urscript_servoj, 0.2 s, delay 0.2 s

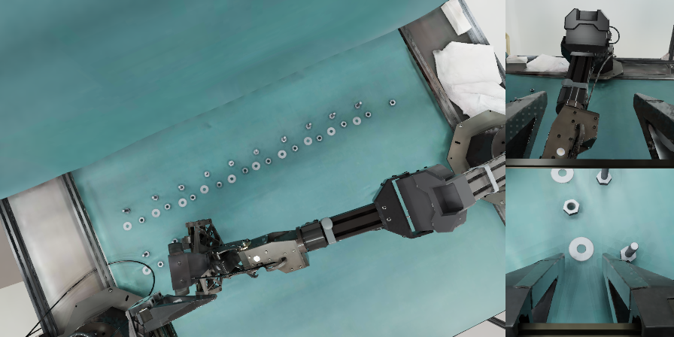R joints -6 65 -51 -17 30 22, 94 267 20, 21 71 -67, 96 -27 2, 27. L joints 1 -57 69 -2 -15 1, 8 183 307, 3 -100 3, -100 -3 0, 62. Camera 136 75 760, 10 -5 -99, -42 -91 0
servoj([-0.0967, 1.1306, -0.8856, -0.2967, 0.5192, 0.3766]) # right
rq_move(146) # right
servoj([0.0145, -0.9896, 1.2117, -0.0280, -0.2547, 0.0215]) # left
rq_move(0) # left

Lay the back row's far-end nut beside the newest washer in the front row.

servoj([-0.1404, 0.7788, -0.3452, -0.2812, 0.3925, 0.3639]) # right
rq_move(145) # right
